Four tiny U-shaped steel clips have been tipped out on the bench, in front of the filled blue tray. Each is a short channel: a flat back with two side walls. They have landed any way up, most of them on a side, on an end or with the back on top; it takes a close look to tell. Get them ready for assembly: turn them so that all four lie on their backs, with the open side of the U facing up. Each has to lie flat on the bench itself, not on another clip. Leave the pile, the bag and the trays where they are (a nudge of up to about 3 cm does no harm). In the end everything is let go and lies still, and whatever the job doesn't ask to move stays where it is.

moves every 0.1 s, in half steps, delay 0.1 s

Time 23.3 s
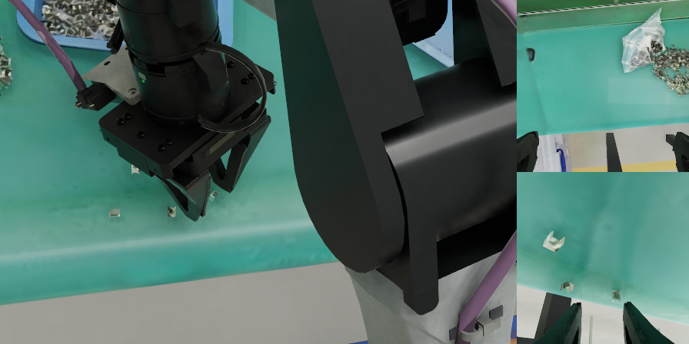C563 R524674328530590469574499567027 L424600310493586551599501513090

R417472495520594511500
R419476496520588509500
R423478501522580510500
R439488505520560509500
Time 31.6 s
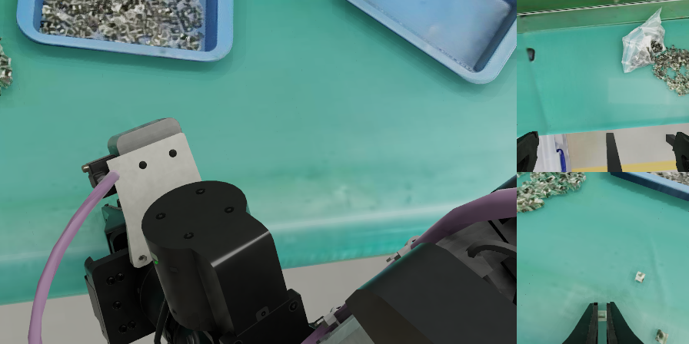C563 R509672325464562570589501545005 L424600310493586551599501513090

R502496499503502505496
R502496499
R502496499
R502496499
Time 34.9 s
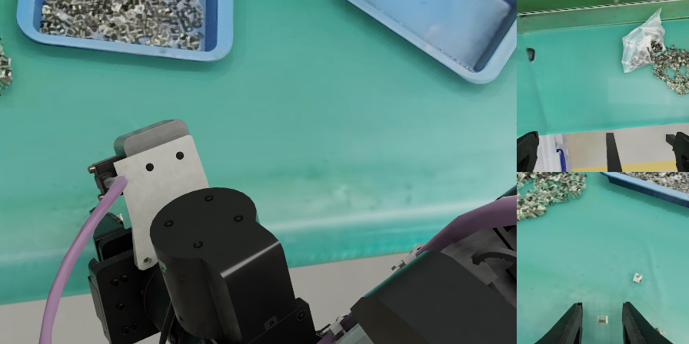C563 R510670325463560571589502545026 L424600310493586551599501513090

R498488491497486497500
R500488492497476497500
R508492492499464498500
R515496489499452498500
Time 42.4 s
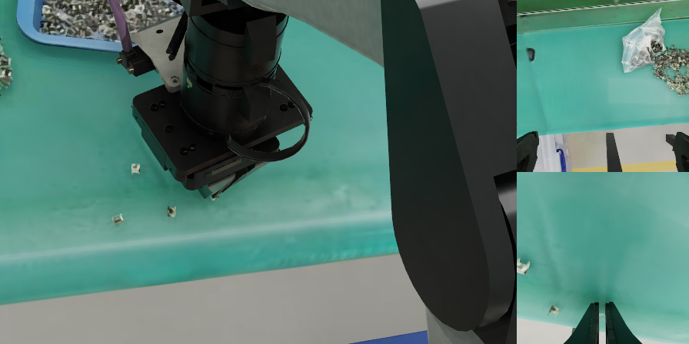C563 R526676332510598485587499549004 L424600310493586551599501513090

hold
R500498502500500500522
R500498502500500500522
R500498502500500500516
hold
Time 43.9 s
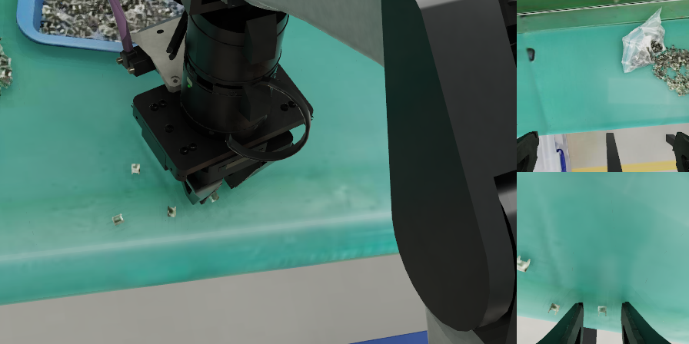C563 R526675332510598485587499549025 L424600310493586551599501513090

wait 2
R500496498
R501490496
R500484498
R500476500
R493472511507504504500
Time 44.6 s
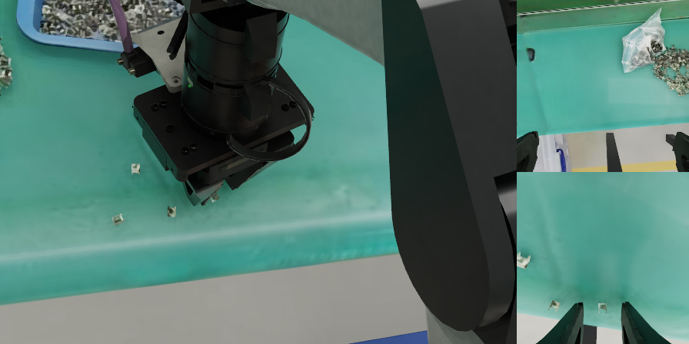C563 R526675332510598484587499549025 L424600310493586551599501513090

R490470516514506508500
R481468524529512516500
R473464532543518524500
R466460537560526530500
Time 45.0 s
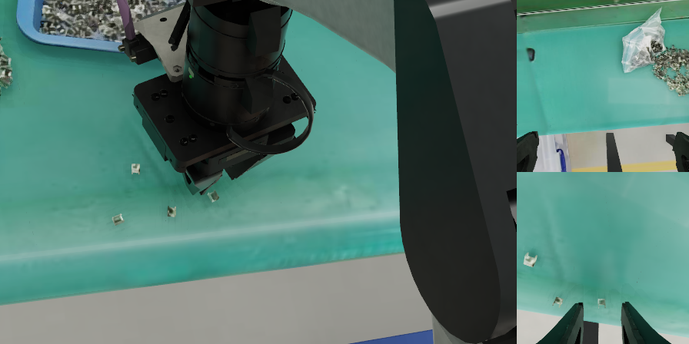C563 R525672333508599489589498546025 L424600310493586551599501513090

R460456543571530537500
R453458548583534540500
R449458553589536539500
R451460555592538536500
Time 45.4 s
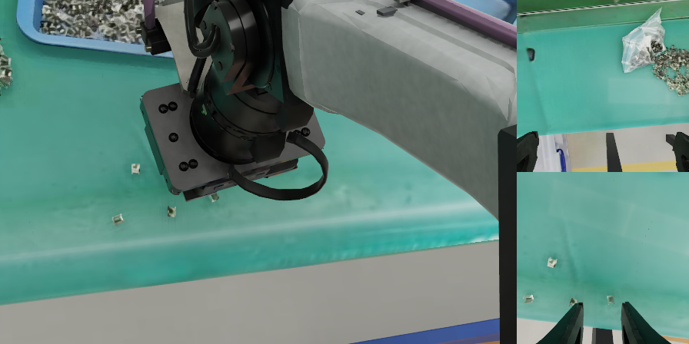C563 R523668333497598517594498533025 L424600310493586551599501513090

R454456558592538534500
R460450558593538532500
R463444556593538530500
R466444551588536529500
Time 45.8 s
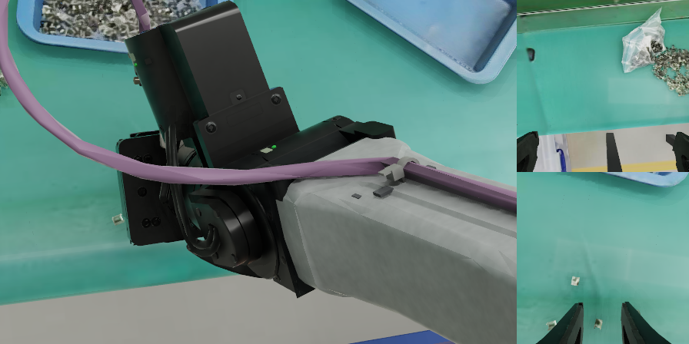C563 R519668332492586550598497520025 L424600310493586551599501513090

R468444545582534527500
R473458541568528524500
R480476530555522518500
R488488522540516514500
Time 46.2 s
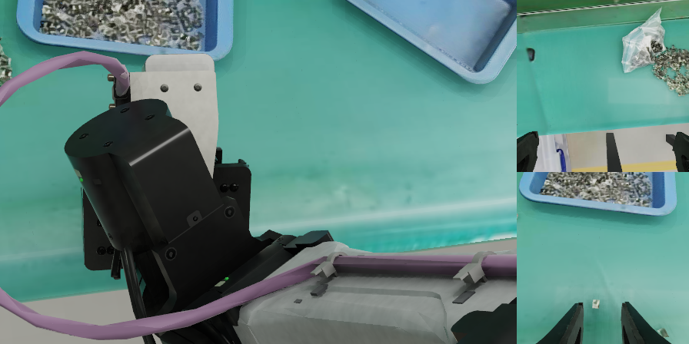C563 R515666333494569572599498510025 L424600310493586551599501513090

R492492516530512512500
R494488517524508512500
R497492512518506511500
R500490508514504510500
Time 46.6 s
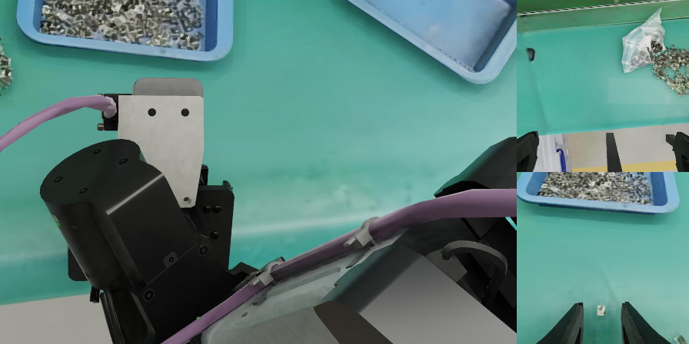C563 R514670334497561579600498506025 L424600310493586551599501513090

R500490506511504507500
R500486506511504507500
R500486506511504507500
R500486506511504507500
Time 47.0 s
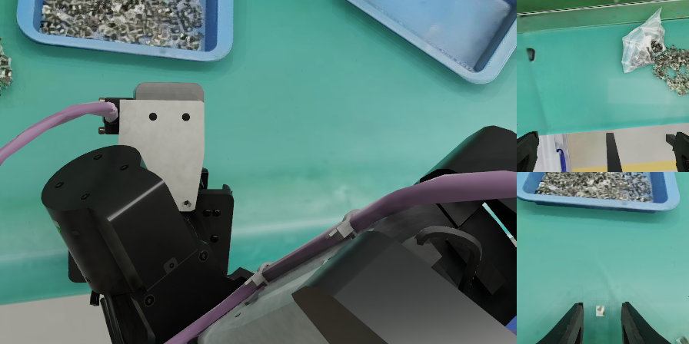C563 R514671334497561579600498505025 L424600310493586551599501513090

R500486506511504507500
R500484506511504507500
R499484504511502507500
R499486504509502506500
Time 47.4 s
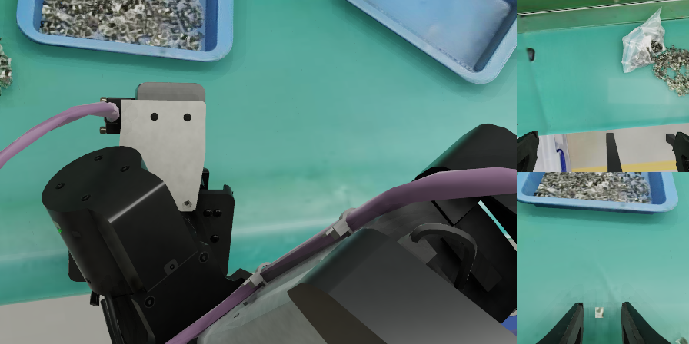C563 R514671334497560580600499505025 L424600310493586551599501513090

R497488503507502506500
R497490505505500503500
R497494503
hold
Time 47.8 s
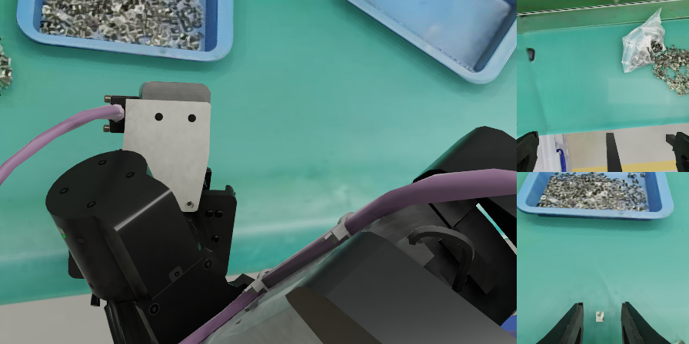C563 R514669334496557582600501504025 L424600310493586551599501513090

hold
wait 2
R500504498500500500500
R499508498
R499514496
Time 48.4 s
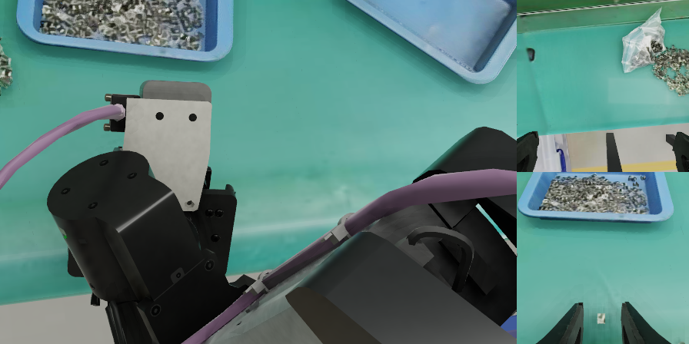C563 R514669334496556582600501504025 L424600310493586551599501513090

R499520496
R501518496
R500514498500500500500
R500504502
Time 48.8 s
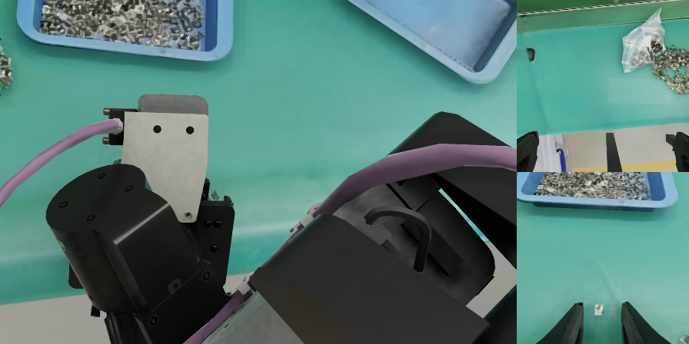C563 R514672333496557582600500504025 L424600310493586551599501513090

hold
hold
hold
hold
hold
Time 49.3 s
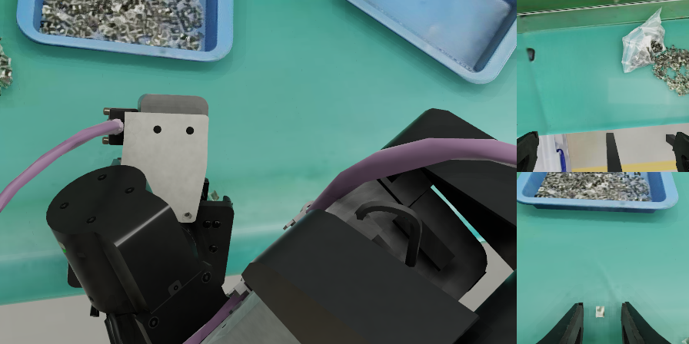C563 R514672334496556582600501504025 L424600310493586551599501513090

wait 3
R500504498
hold
hold
R500504498
R500502498498500500476
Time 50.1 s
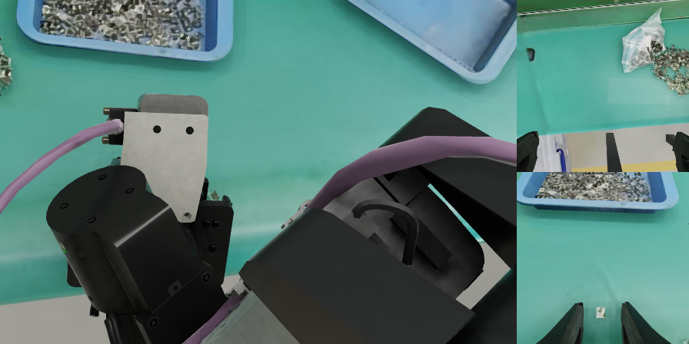C563 R514672334496556583600501504025 L424600310493586551599501513090

R500502498498500500476
R500502498498500500491
hold
hold
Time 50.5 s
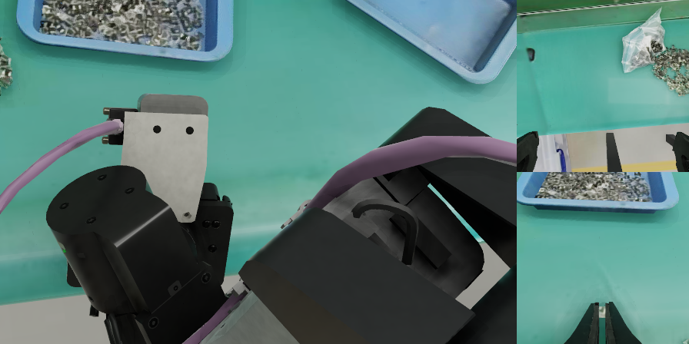C563 R514672334496556583600501504004 L424600310493586551599501513090

hold
R503500495495500497497
R506498491493500494497
R509494488489502493497
R512490487487504495497
R510486484481508495497
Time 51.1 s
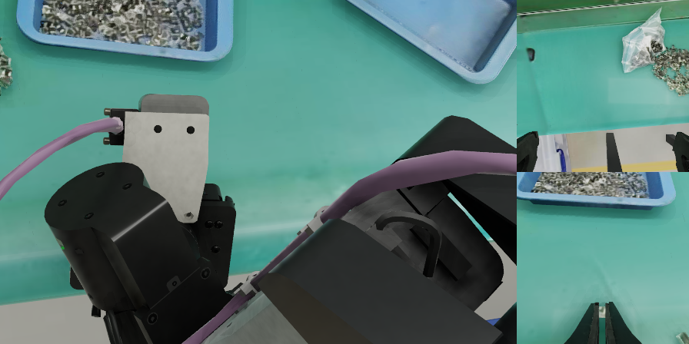C563 R515672333498559581600499504004 L424600310493586551599501513090

R508480486478510496497
R500472485471514499497
R496468484467518502497
R492476482457524506497
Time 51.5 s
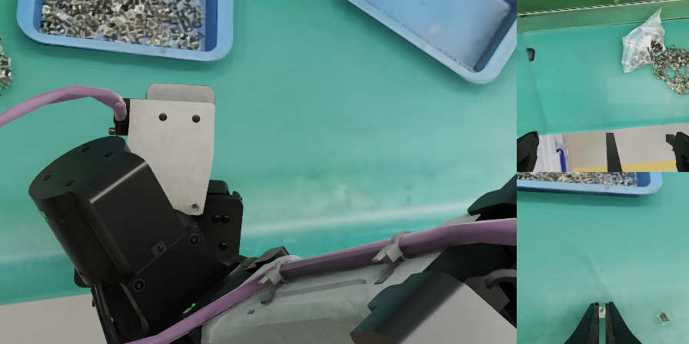C563 R516670331504569573600495499004 L424600310493586551599501513090

R492486475451528506497
R494496467440532507497
R494500459432536509497
R493504455418542514497
